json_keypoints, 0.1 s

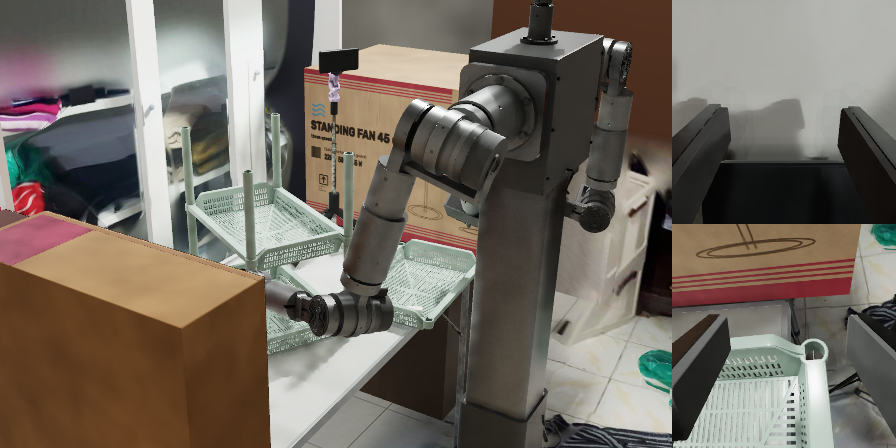R 295 -479 166, 18 -73 -66, -98 -6 -20, 45. L 606 413 43, 42 8 -90, 17 -99 -1, 41. Camera -547 1565 1097, 50 -77 -39, -84 -54 0
{"right": {"points": [273.5, -391.9, 246.0, 326.6, -477.3, 172.9, 262.7, -481.0, 160.0]}, "left": {"points": [555.7, 404.1, 150.9, 611.6, 383.3, 42.4, 601.3, 443.5, 42.7]}}

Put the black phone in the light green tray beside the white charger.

{"right": {"points": [273.5, -391.7, 246.1, 326.6, -477.1, 172.9, 262.7, -480.8, 160.0]}, "left": {"points": [556.5, 404.0, 145.2, 612.3, 383.7, 36.7, 602.2, 442.9, 37.1]}}
